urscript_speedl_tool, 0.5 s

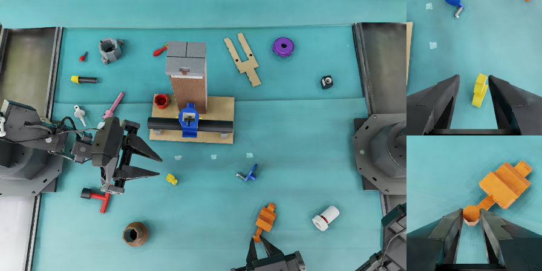R 110 753 -50, -15 65 75, 96 -7 25, 13. L -118 665 113, 85 49 -18, -16 -9 -98, 25. Camera 784, -2 96 26, 100 2 0

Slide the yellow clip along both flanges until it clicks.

speedl(in_tool([0.000, 0.000, 0.000, 0.00, 0.00, 0.00]), a=5) # right
rq_move(255) # right
speedl(in_tool([-0.044, -0.008, -0.002, -0.46, -0.04, 0.42]), a=5) # left
rq_move(155) # left
